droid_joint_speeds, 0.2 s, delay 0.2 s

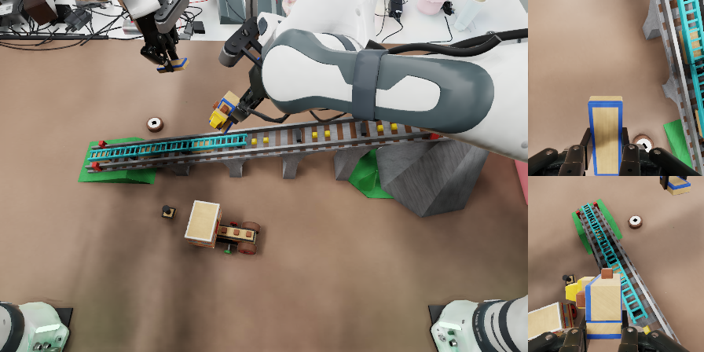R joints 82 14 -35 -108 37 139 -37, 427 33 299, 6 48 -88, 89 -42 -17, 32. L joints -7 35 -19 -78 -1 112 86, 651 225 222, -9 -19 -98, -94 33 2, 31. Camera -1 -5 847, 45 -3 -89, 0 -100 3

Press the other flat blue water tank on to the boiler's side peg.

[-0.06, 0.09, 0.04, 0.14, 0.01, 0.04, -0.02, 1.00, 0.35, -0.37, -0.24, -0.33, -0.86, -0.22, 0.34, 1.00]
